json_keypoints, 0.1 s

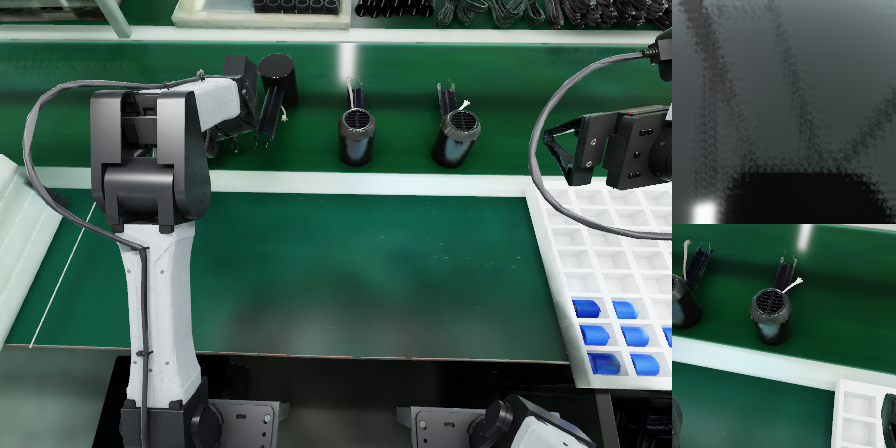R 322 -269 282, 77 17 -61, 21 -98 0, 98. L 521 346 34, 15 85 -50, 99 -15 4, 90. Camera 55 5 571, 45 3 -89, 3 -100 -1
{"right": {"points": [229.9, -289.5, 356.2, 309.9, -211.8, 282.5, 334.9, -326.8, 282.4]}, "left": {"points": [503.0, 243.5, 93.3, 575.4, 337.6, 35.8, 466.8, 354.4, 31.6]}}

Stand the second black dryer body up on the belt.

{"right": {"points": [229.9, -289.4, 356.1, 309.9, -211.6, 282.4, 334.9, -327.0, 282.4]}, "left": {"points": [502.4, 259.6, 90.8, 575.6, 351.5, 30.7, 467.6, 371.0, 29.3]}}
